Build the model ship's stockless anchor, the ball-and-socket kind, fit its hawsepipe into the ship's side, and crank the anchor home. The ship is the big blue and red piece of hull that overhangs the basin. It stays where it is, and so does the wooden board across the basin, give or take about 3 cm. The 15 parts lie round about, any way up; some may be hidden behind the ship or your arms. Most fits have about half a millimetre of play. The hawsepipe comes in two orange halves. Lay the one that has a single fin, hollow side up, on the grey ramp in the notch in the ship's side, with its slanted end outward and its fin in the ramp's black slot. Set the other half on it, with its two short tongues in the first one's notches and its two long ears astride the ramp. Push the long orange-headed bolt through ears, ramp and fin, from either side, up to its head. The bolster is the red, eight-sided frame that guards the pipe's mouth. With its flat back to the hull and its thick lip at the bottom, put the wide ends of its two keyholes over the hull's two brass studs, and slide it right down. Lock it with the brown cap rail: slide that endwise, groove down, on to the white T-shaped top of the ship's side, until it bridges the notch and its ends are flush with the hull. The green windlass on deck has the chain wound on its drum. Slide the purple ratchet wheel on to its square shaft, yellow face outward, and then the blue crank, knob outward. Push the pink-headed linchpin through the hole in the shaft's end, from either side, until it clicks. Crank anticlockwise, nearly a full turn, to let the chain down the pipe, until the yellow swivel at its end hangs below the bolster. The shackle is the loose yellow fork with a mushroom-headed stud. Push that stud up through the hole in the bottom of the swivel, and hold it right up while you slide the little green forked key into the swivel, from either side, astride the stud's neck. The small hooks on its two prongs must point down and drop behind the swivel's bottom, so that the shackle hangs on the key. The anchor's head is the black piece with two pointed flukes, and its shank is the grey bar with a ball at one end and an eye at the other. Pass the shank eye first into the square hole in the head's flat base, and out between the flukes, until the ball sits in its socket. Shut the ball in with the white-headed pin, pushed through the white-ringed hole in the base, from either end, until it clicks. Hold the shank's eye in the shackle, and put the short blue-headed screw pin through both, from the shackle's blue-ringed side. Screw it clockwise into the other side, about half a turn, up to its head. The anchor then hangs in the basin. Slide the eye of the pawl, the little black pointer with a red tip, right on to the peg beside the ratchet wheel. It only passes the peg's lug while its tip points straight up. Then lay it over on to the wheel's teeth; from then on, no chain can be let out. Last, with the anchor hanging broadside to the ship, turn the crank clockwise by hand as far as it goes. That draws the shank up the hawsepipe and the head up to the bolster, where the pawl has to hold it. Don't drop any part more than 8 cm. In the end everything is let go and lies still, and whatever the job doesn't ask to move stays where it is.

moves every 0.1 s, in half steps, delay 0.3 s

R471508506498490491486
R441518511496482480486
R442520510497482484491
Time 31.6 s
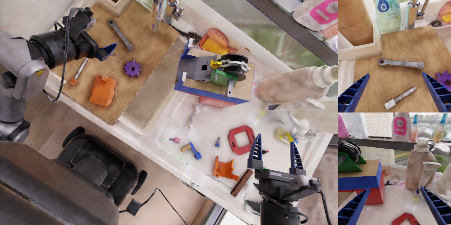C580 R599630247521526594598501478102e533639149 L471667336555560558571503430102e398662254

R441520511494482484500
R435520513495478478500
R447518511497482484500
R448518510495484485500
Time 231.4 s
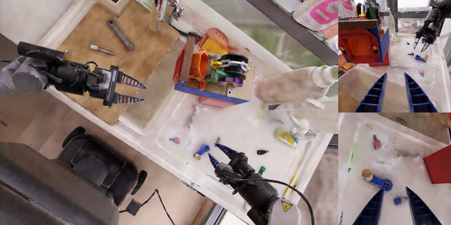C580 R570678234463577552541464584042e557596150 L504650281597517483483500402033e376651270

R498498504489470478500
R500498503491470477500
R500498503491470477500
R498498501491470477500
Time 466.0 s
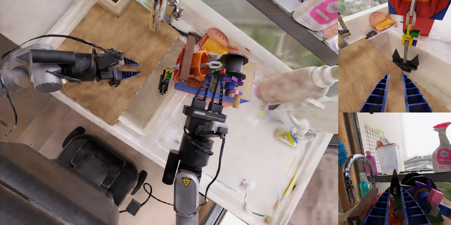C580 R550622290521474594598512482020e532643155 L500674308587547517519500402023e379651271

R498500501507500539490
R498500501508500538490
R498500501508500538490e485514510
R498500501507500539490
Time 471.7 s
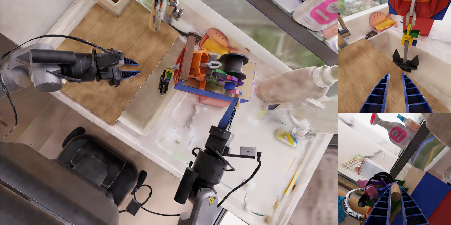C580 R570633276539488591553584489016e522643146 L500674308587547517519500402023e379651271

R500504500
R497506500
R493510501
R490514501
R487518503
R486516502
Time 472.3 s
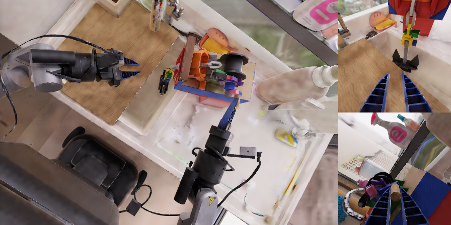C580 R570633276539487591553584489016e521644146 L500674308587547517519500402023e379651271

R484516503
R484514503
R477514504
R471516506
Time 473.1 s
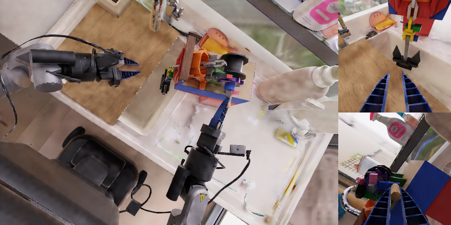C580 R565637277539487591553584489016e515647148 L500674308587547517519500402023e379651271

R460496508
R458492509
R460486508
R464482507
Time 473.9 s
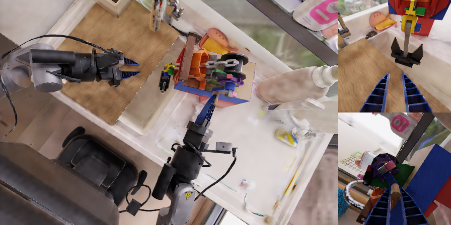C580 R555637278540489591552584487016e511648148 L500674308587547517519500402023e379651271

R478460505
R483456504
R488454505
R493452504e521496506
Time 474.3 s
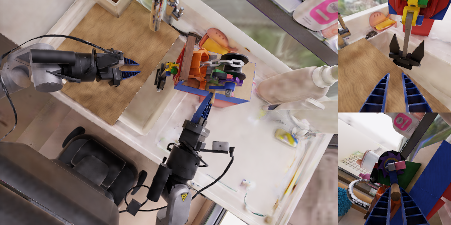C580 R551633279540490591552585487016e515647147 L500674308587547517519500402023e379651271

R498452501e519496507
R504454499
R512454498
R516460497
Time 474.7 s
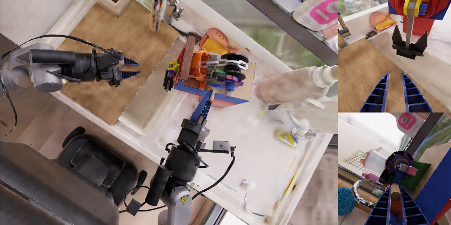C580 R549628280539490592551585487016e519645147 L500674308587547517519500402023e379651271

R520466496
R523468496
R527472495
R529476494
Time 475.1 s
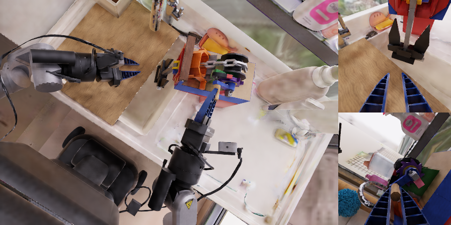C580 R550621280538489592552585489016e525643148 L500674308587547517519500402023e379651271

R529482494
R527486495
R525490495
R517494496
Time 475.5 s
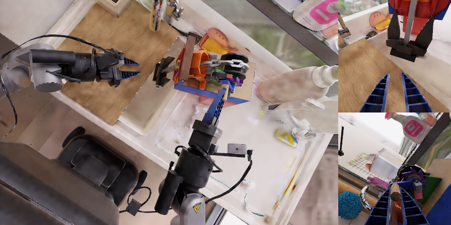C580 R554617279538488592552585490016e530640147 L500674308587547517519500402023e379651271

R517496496
R519496497
R522496495
R522498495
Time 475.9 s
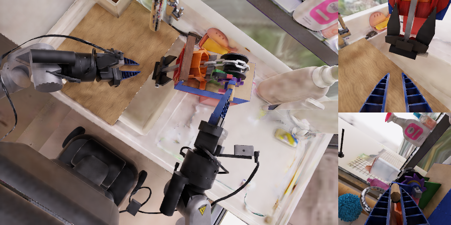C580 R557615278538488592552585490016e532638146 L500674308587547517519500402023e379651271

R516498497
R510498497
R509500498
R507500499
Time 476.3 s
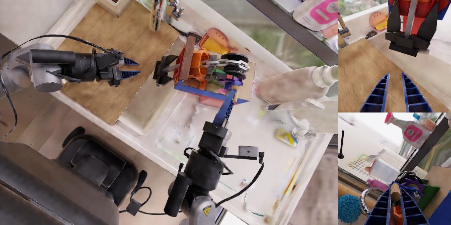C580 R559615278538488592553584490016e533637146 L500674308587547517519500402023e379651271

R507500499
R507500499
R507500499
R507500499
R507500499
R507500499
R507500499
R507500499
R507500499
R507500499
R517500496
R528500492
R533504493
R532506494
R530510492
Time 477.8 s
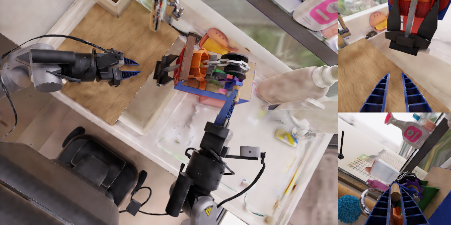C580 R561615278538488592552585490016e533636145 L500674308587547517519500402023e379651271

R530512492
R528516492
R526518494
R526520494
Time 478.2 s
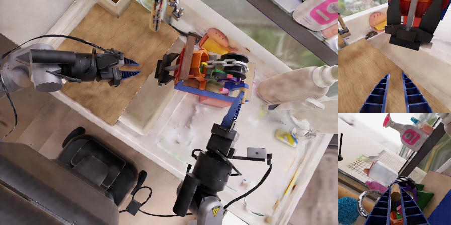C580 R565616277537487592553584490016e533635144 L500674308587547517519500402023e379651271

R525524495
R522526495
R519528494
R516530494
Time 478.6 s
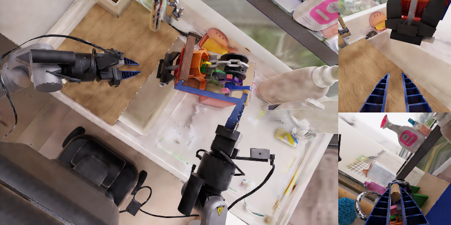C580 R569618276537487592553584490016e532636144 L500674308587547517519500402023e379651271

R515530495
R510522497
R507518496
R506518498
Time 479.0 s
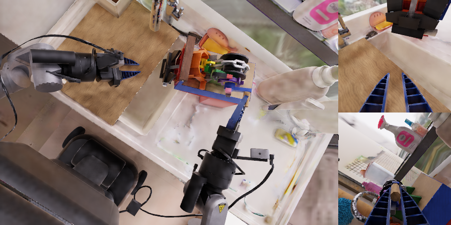C580 R571622276538487592554584490016e529638144 L500674308587547517519500402023e379651271

R506520498
R506520498
R506520498
R504520499
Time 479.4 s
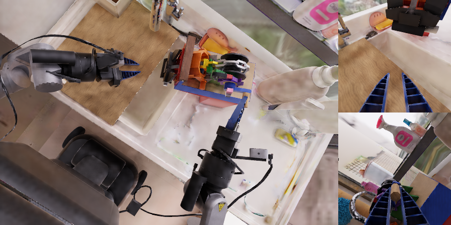C580 R572624275538486592554584490016e528639145 L500674308587547517519500402023e379651271

R503522497
R503522497
R502522499
R502522499
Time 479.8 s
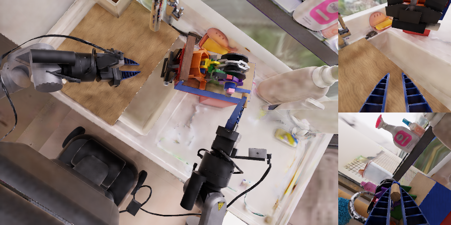C580 R572625275538486592554584490016e527640145 L500674308587547517519500402023e379651271

R502518499
R502514499
R502514499
R502514499
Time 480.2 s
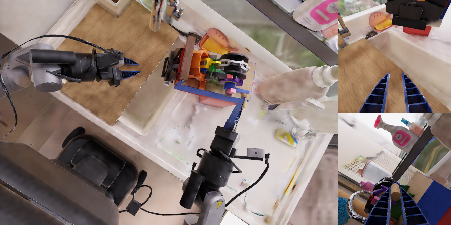C580 R572627275538486591554584490016e525641145 L500674308587547517519500402023e379651271

R502514499
R502514499
R502514499
R502514499
R502514499
R502514499
R502514499
R502514499
R502514499
R502504499
R502494499
R502488499
R500486500
R500486500
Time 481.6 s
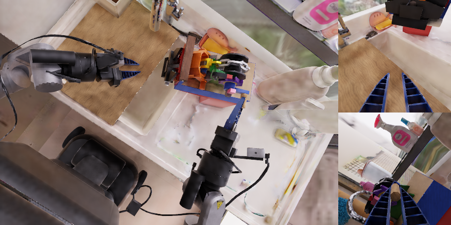C580 R572627275538487591553584490016e526641145 L500674308587547517519500402023e379651271

R499484498
R500490500500502500521
R500496500500502500521
R502500499500500500517
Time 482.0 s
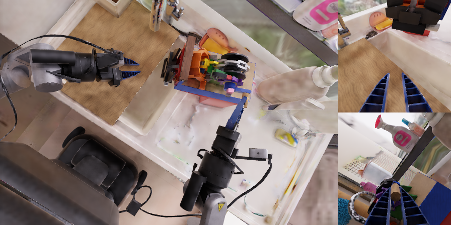C580 R572624275538488591553584489016e528639144 L500674308587547517519500402023e379651271

hold
hold
hold
hold
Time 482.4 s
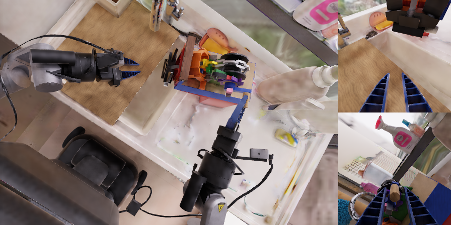C580 R572623275539488591553584489035e529638144 L500674308587547517519500402023e379651271

R496500480
R492500460
R494504450
R498504454
R500504463
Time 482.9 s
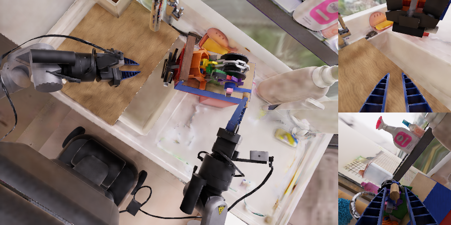C580 R572623273539488591553584489036e527637142 L500674308587547517519500402023e379651271

R502504472
R505506478
R506506482
R506506482
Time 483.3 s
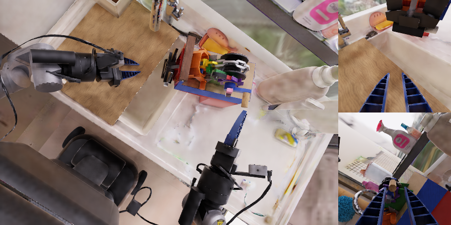C580 R571624265538488591553584489036e521635136 L500674308587547517519500402023e379651271

R505504485
R505504485
R504504486
R504504489
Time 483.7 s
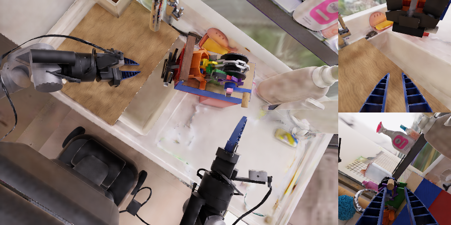C580 R572625261538488591553584489036e518635134 L500674308587547517519500402023e379651271

R503502495
hold
hold
hold
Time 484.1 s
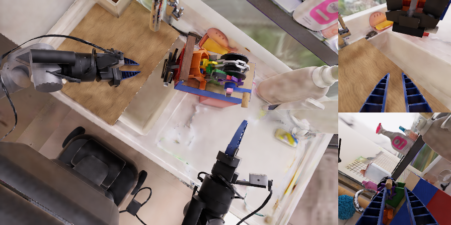C580 R572626259539488591553584489036e516634133 L500674308587547517519500402023e379651271

hold
hold
hold
hold
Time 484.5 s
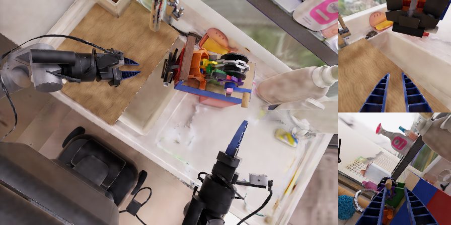C580 R572626259539488591553584489036e516634133 L500674308587547517519500402023e379651271

hold
hold
hold
hold
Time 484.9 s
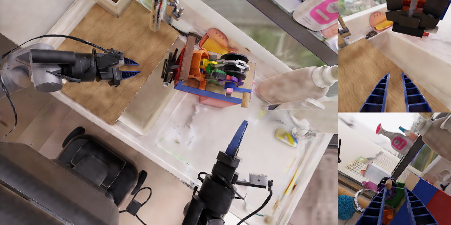C580 R572626259539488591553584489036e516634133 L500674308587547517519500402023e379651271

hold
hold
hold
hold
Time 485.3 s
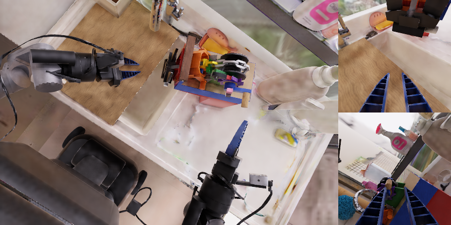C580 R572626259539488591553584489036e516634133 L500674308587547517519500402023e379651271

done
